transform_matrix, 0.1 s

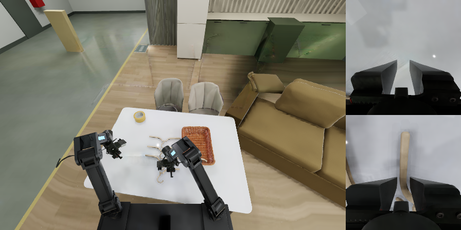R 285 -13 14, -2 13 -99, -100 -4 1, 21. L 335 374 119, -2 0 -100, 62 78 -1, 21. Camera -90 -53 1052, 66 2 -75, 1 -100 -1
right matrix: 0.043 -0.999 -0.017 0.285 -0.991 -0.045 0.127 -0.013 -0.128 0.012 -0.992 0.014; gripper: 0.021
left matrix: -0.784 0.621 -0.016 0.335 0.621 0.784 0.004 0.374 0.015 -0.007 -1.000 0.119; gripper: 0.021

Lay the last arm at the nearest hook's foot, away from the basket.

right matrix: 0.039 -0.999 -0.032 0.286 -0.989 -0.044 0.141 -0.016 -0.142 0.026 -0.989 0.044; gripper: 0.020
left matrix: -0.784 0.621 -0.016 0.335 0.621 0.784 0.006 0.375 0.016 -0.005 -1.000 0.119; gripper: 0.022
